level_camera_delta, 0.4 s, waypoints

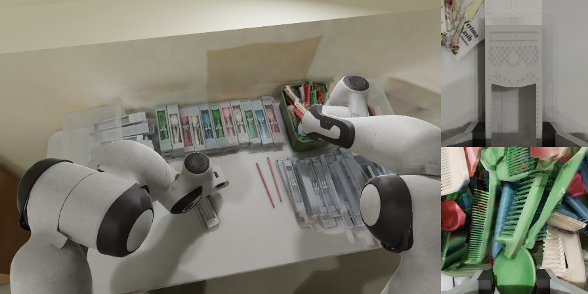R 381 931 541, 0 100 -1, 99 0 10, 33. L -47 1046 354, 0 100 0, 90 0 43, 40. Camera 1062, 2 88 47, 100 -2 0

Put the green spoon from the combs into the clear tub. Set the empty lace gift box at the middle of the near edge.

R500500500500500500495 L500500500500500500495
